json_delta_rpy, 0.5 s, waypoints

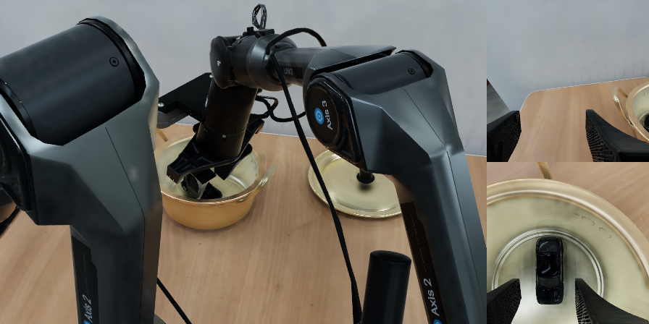R 376 170 39, 15 26 -96, 85 -53 -1, 49. L 289 335 159, 94 15 -31, 9 -98 -20, 60. Camera -269 -5 590, 77 15 -62, 19 -98 0

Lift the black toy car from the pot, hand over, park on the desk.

{"right": {"position": {"x": 0.8, "y": -0.4, "z": -15.9}, "rotation": {"roll": 0.2, "pitch": -0.5, "yaw": 0.5}, "grip": 0.51}, "left": {"rotation": {"roll": 0.0, "pitch": 0.1, "yaw": -0.1}, "grip": 0.61}}
